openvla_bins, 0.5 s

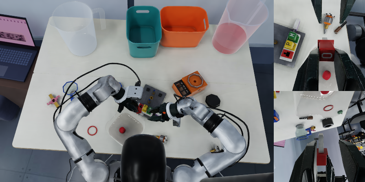R 55 97 838, -77 25 59, -18 80 -57, 28. L -1 69 830, 59 55 59, -18 80 -57, 16. Camera 990, 1 -41 -91

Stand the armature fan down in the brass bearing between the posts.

137 153 148 120 182 110 131 126 107 175 155 95 165 1
